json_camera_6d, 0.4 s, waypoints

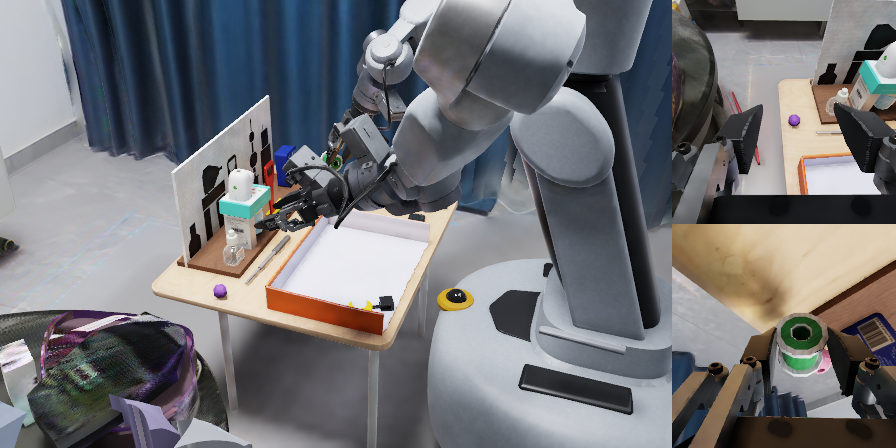R -1 -139 1581, -37 64 67, -80 14 -58, 38. L -104 -14 1081, -76 21 62, 44 -54 72, 57. Camera 756, -1 -86 -51
{"right": {"position": [-0.001, -0.139, 1.581], "rotation": [0.468, 0.757, -0.456, -0.801, 0.145, -0.581], "gripper": 0.038}, "left": {"position": [-0.104, -0.014, 1.081], "rotation": [-0.486, -0.813, -0.320, 0.436, -0.543, 0.718], "gripper": 0.057}}

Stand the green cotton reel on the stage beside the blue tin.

{"right": {"position": [0.017, -0.139, 1.547], "rotation": [0.156, 0.668, -0.728, -0.886, -0.230, -0.402], "gripper": 0.027}, "left": {"position": [-0.104, -0.014, 1.081], "rotation": [-0.486, -0.813, -0.321, 0.435, -0.543, 0.718], "gripper": 0.057}}
